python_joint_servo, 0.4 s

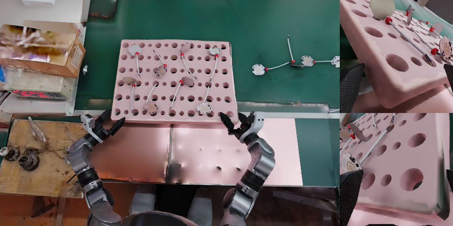R joints -41 -15 -29 20 8 58 46, 398 -150 76, 73 57 -38, 30 -76 -57, 82. L joints -17 22 43 16 -16 35 -66, 321 255 70, 87 -48 -14, -35 -78 52, 82. Camera 162 -4 861, 25 8 -97, 19 -98 -3
right.servo_j([-0.715, -0.258, -0.500, 0.344, 0.140, 1.004, 0.807])
right.gripper.move(0.082)
left.servo_j([-0.292, 0.392, 0.744, 0.278, -0.272, 0.606, -1.150])
left.gripper.move(0.082)

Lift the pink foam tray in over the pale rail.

right.servo_j([-0.600, -0.340, -0.495, 0.192, 0.215, 1.154, 0.965])
left.servo_j([-0.110, 0.358, 0.734, 0.080, -0.376, 0.681, -1.361])
